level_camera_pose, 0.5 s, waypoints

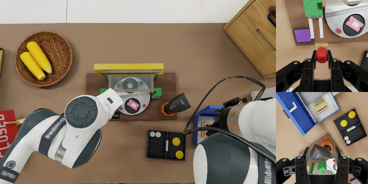R 235 567 -15, 0 100 0, -59 0 -81, 52. L -142 725 1, -5 100 -2, 100 5 -6, 26. Camera 870, -1 99 13, 100 1 0
R559642246500600500441500419052 L464681250495600498600505494026

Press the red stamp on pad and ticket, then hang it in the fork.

L462680253499600498600501500000
